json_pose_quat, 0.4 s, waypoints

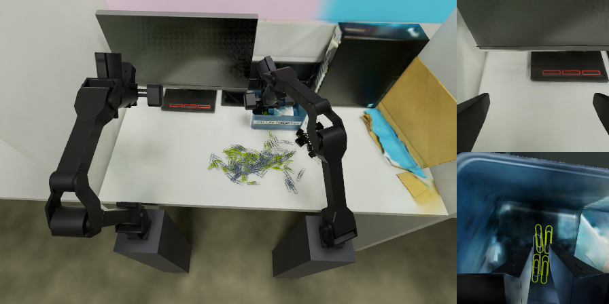R 492 -110 59, 34 5 -94, 15 -99 0, 14. L 353 313 263, 74 2 -67, 1 -100 -2, 86. Camera -181 14 830, 51 2 -86, 4 -100 0
{"right": {"position": [0.492, -0.110, 0.059], "rotation": [0.014, -0.982, -0.074, -0.174], "gripper": 0.014}, "left": {"position": [0.353, 0.313, 0.263], "rotation": [0.009, -0.914, 0.000, -0.406], "gripper": 0.086}}

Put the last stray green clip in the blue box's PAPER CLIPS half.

{"right": {"position": [0.401, -0.125, 0.144], "rotation": [0.012, -0.963, -0.054, -0.263], "gripper": 0.086}, "left": {"position": [0.353, 0.313, 0.262], "rotation": [0.009, -0.914, 0.001, -0.407]}}
